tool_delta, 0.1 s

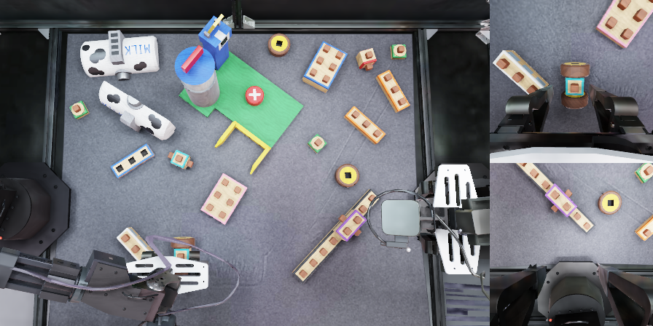R 296 631 -15, -4 100 -1, 0 1 100, 53. L -139 776 -98, -2 99 14, 100 2 1, 53. Camera 844, 0 99 12, 100 0 0

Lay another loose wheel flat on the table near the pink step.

R506523507497496488501 L505502464497499499501
